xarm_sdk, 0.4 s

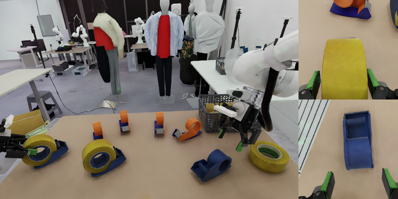R 395 -319 118, -20 40 -90, 89 46 0, 75. L 448 489 90, 47 -65 -60, -81 -59 0, 70. Camera -93 -56 569, 89 5 -45, 2 -100 -7
right.set_servo_cartesian([395.5, -318.7, 118.0, -179.9, -26.5, 117.2])
right.set_gripper_position(781)
left.set_servo_cartesian([448.3, 489.1, 89.6, 179.6, -53.4, -53.4])
left.set_gripper_position(734)

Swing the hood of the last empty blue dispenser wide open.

right.set_servo_cartesian([395.6, -319.1, 118.3, -180.1, -26.4, 117.3])
right.set_gripper_position(779)
left.set_servo_cartesian([424.9, 518.4, 115.7, 180.2, -53.1, -53.8])
left.set_gripper_position(821)
